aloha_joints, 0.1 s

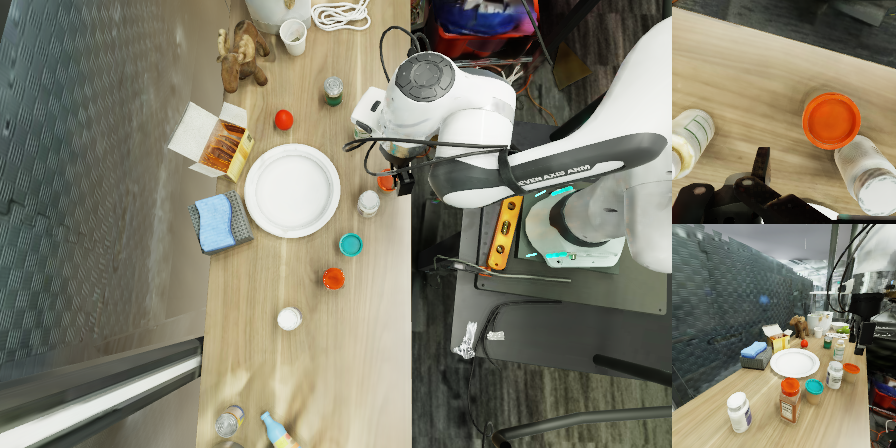R joints 5 -12 -8 -150 -2 138 -25, 418 -20 125, -1 1 -100, -39 92 1, 83. Camera 473 254 932, 4 -17 -99, -98 -18 -1
[0.079, -0.212, -0.134, -2.622, -0.042, 2.406, -0.429, 1.00]

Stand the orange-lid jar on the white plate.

[0.082, -0.189, -0.133, -2.634, -0.044, 2.454, -0.438, 1.00]
